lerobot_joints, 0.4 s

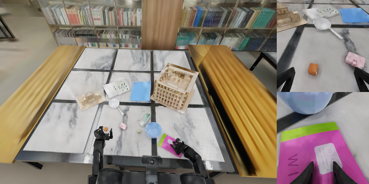R joints 4 32 3 -98 -31 39 32, 379 -220 21, 61 60 -53, 71 -70 2, 30. L joints -3 -20 17 111 26 -7 -44, 432 357 133, 93 -1 -36, 0 -100 2, 99. Camera -107 51 1182, 68 3 -73, 5 -100 0
{"right_j1.pos": 3.9, "right_j2.pos": 32.1, "right_j3.pos": 3.0, "right_j4.pos": -97.8, "right_j5.pos": -31.3, "right_j6.pos": 38.8, "right_j7.pos": 32.4, "right_grip.pos": 30, "left_j1.pos": -3.0, "left_j2.pos": -20.2, "left_j3.pos": 17.1, "left_j4.pos": 111.2, "left_j5.pos": 26.2, "left_j6.pos": -7.0, "left_j7.pos": -44.3, "left_grip.pos": 99}

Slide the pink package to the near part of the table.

{"right_j1.pos": 7.7, "right_j2.pos": 30.8, "right_j3.pos": 3.2, "right_j4.pos": -102.1, "right_j5.pos": -30.3, "right_j6.pos": 36.6, "right_j7.pos": 33.4, "right_grip.pos": 30, "left_j1.pos": -3.0, "left_j2.pos": -20.2, "left_j3.pos": 17.1, "left_j4.pos": 111.2, "left_j5.pos": 26.2, "left_j6.pos": -7.0, "left_j7.pos": -44.3, "left_grip.pos": 99}
